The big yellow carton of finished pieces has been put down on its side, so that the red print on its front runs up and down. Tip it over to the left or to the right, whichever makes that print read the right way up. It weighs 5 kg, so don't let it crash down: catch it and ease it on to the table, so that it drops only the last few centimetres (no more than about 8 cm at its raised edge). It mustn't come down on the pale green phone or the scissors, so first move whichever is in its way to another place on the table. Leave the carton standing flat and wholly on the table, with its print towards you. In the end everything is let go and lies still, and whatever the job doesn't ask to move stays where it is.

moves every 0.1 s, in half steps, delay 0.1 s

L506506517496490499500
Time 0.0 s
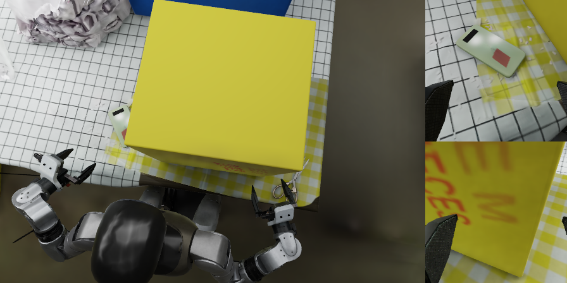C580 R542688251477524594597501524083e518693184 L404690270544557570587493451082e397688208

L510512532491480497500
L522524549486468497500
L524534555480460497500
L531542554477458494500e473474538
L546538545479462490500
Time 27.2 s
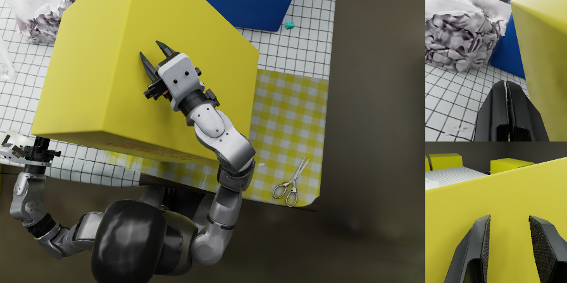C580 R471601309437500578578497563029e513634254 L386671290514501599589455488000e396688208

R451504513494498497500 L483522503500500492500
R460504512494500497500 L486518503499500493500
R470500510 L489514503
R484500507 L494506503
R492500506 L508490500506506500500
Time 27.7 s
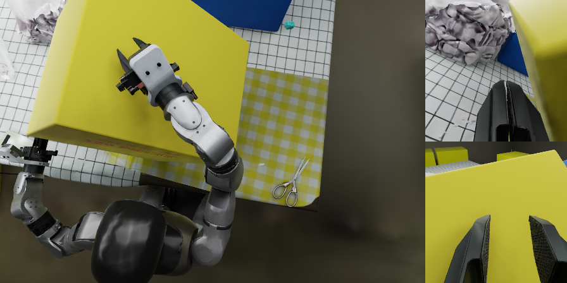C580 R463602310435504576576498565029e508632254 L381678291509505599587450494000e397688209

R497498503 L517482500508508500500
R497498503 L516482501508508500500
R497498503 L513486501506506500500
R499498501 L513486501506506500500
L511488500504504501500
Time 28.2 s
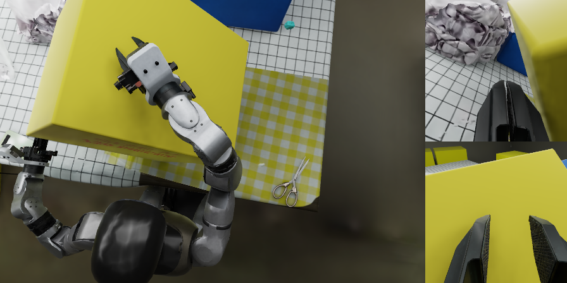C580 R462602311436504577577498564029e508631254 L381677290511503599586450491000e397688209

L510488501
L507492501
L503496500
hold
L496502499
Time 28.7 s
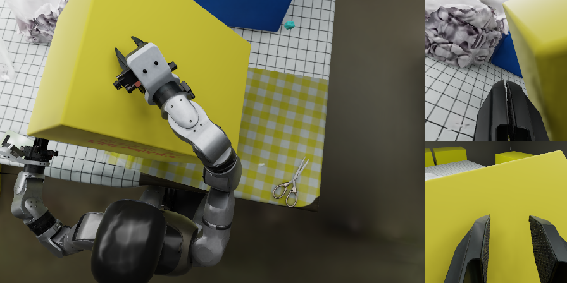C580 R462602310436504577577498564029e507631254 L383675291514500599586451488000e397688209

L497502500
hold
hold
hold
R521496501501500504471 L493508501500500497500
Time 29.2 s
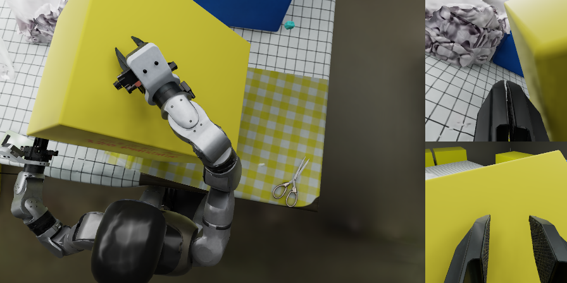C580 R462602310436504577577498564029e509632254 L383675291513501599586451489000e397689209

R544494501504500507471 L487516501499500493500
R576492497507502510483 L479528504499500490500
R592494492509502511500 L469540506496498487500
R597498484511502511500 L468546507497494486500
R595502478511502508500 L472546506498494484500
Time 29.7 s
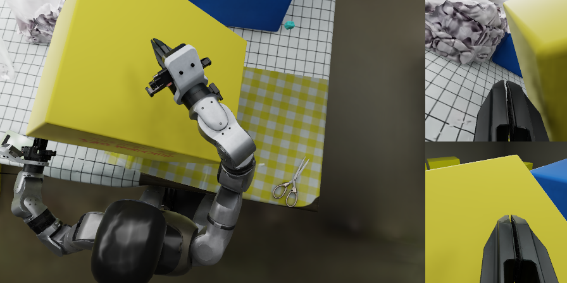C580 R480601311440496580580501560000e518636253 L378681291512502599582444491000e397689210

R592510473511502506500 L480542506503494486500
R590518468511502503500 L487538507506496486500
R585532466510502501540 L492538506506496486500
R580538461510502499540 L496538507506496486500
R573548463507502499540 L500536508507498487500
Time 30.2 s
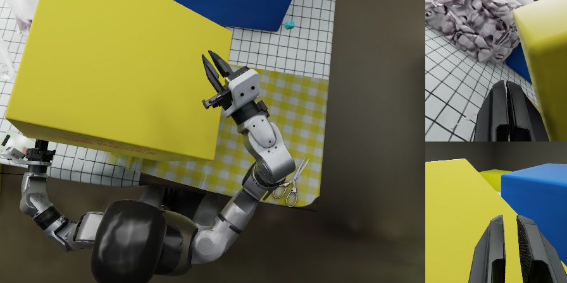C580 R502607306445490583584500555029e532647248 L372692291501502600576435501000e400693212

R570552466506502497540 L503530511510500487500
R563554470506500500540 L509524514513502493500
R562554471506502503526 L514518517516504496500
R563554473506504503510 L517512520516506501500
R568552471506506503500 L520508523518506504500
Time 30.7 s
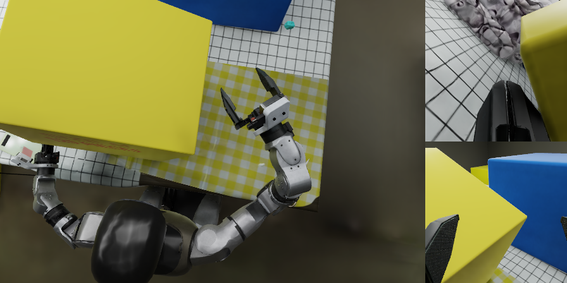C580 R517623301448491585585501553081e541660237 L367706289491506599569429511000e403696213

R573552468506510503500 L521502527520508506500
R575552467504512501500 L524498530521508507500
R575550461504516499500 L527490532521510507500
R575550459504518499500 L530482535524510510500
R575548453503518497500 L529468539520512511500
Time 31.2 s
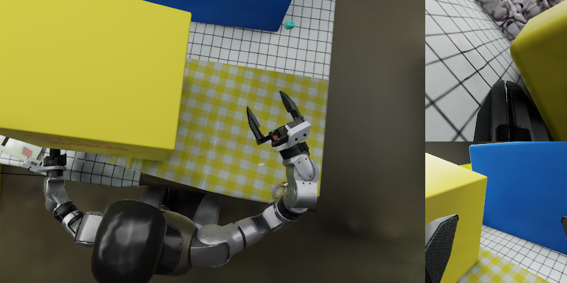C580 R534639295457491590590504544082e544672224 L365720287483511598566428520000e406698215

R573548451501520496500 L526456542516514515500
R572548444499522493500 L526448545509514514500
R569548442496522490500 L526448545504514513500
R562542437494522489500 L524448544499516510500
R558538439493520487500 L524444544499520510500
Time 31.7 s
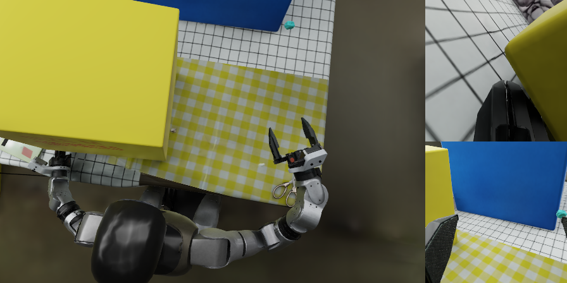C580 R550652284471497596596504529082e543679211 L365728286480528594564432534000e406698215

R544528447494516489500 L523438542500520508500
R532518459494512489500 L519432541501520507500
R515508476497506492500 L513428535503518506500
R507502487499502493500 L507426532503516506500
R500500494 L499426521504514507500
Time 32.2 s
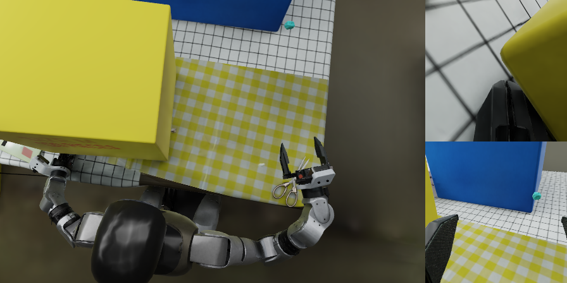C580 R556656277479501598598500521082e542680204 L367732282487552584564440547000e403695213

R499502496 L492428511504510507500
R499502496 L482430496509508508500e486484489
R499502496 L470434485514504511500e490486482
L464442462514502511500
L473448451516502510500
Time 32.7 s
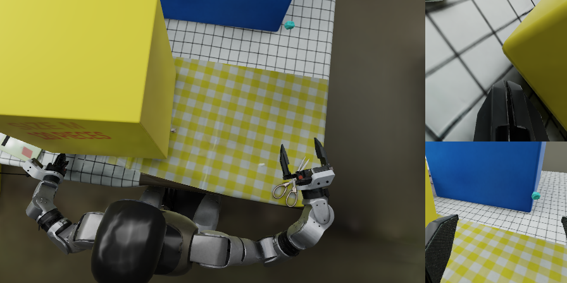C580 R556656276479501598598499521082e542681204 L364724276490552585568441544000e400691208

L484470431
L485482415
L488464435
L493460448
L497474469
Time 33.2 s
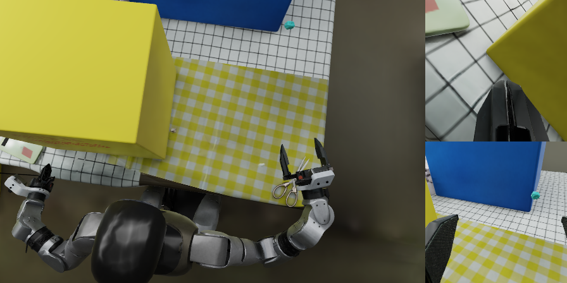C580 R556656276479502598598499521082e542680203 L361715263489550586570442542000e400687199

L497490483
L497506489
L496510487494498497500
L496510487496498499500
L494510486494496497500
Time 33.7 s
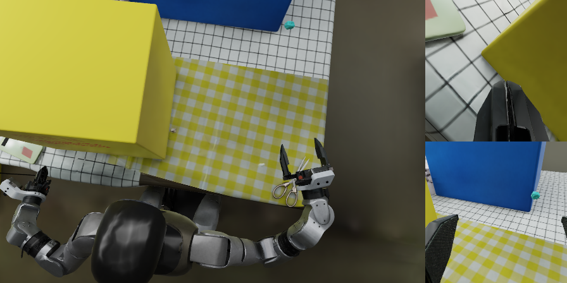C580 R556656276479502598598499521082e542680203 L361713262490549587570441541000e400685198

L496510490
L496508490
L499504496
hold
hold
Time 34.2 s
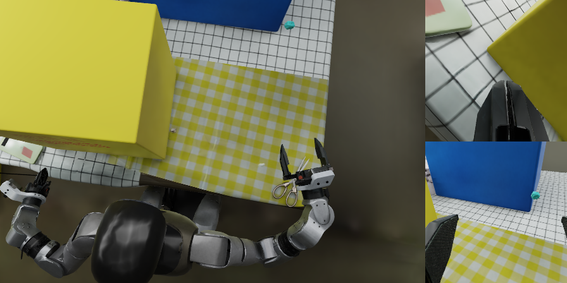C580 R556656276479502598598499521082e542680203 L361714261489551586568441543000e400684197

hold
hold
L496476496503502511540
L491454492504504521540
L493426490507510532540
L496410493509514540540
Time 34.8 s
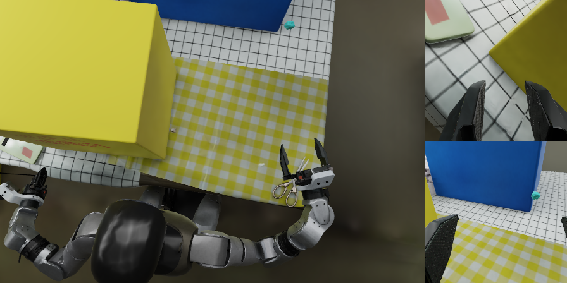C580 R556656276479502598598499521082e542680203 L359708259486549586574448542043e400683195

L501418496509512534539
L506434500507510530525
L506462503504506516508
L503480503503504508500
L500492503
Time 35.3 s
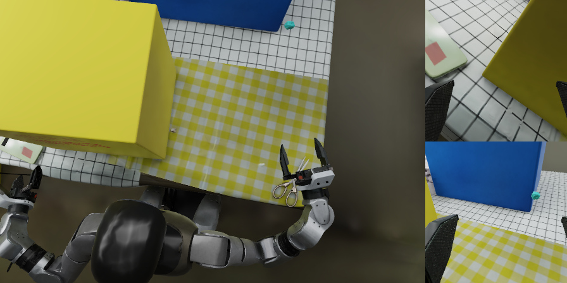C580 R556656276479502598598499521082e542680203 L360697258483543589585460535081e401679191

L501494501
L499496501
L499496501
hold
hold
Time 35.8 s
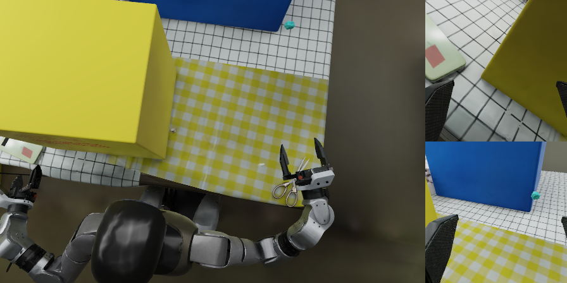C580 R556656276479502598598499521082e542680203 L360696259484542589585460534081e401679191

hold
hold
hold
hold
hold
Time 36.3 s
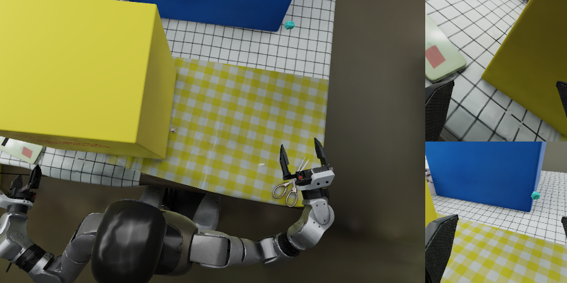C580 R556656276479502598598499521082e542680203 L360696259484542589585460534081e401679191

hold
hold
hold
hold
hold
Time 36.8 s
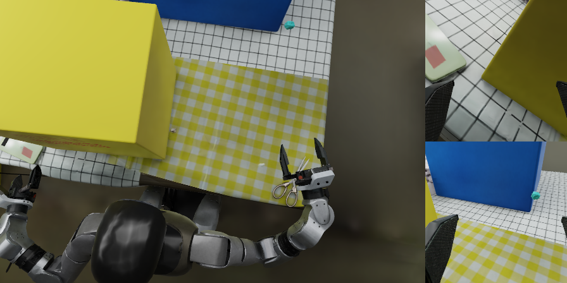C580 R556656276479502598598499521082e542680203 L360696259484542589585460534081e401679191

hold
hold
hold
hold
hold
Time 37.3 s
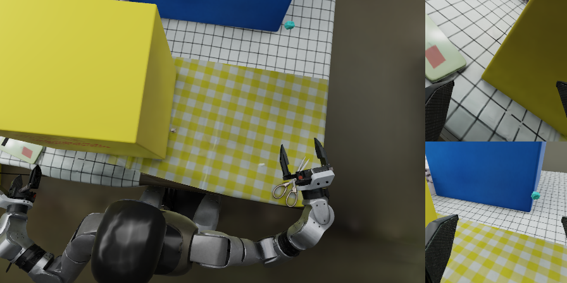C580 R556656276479502598598499521082e542680203 L360696259484542589585460534081e401679191

done
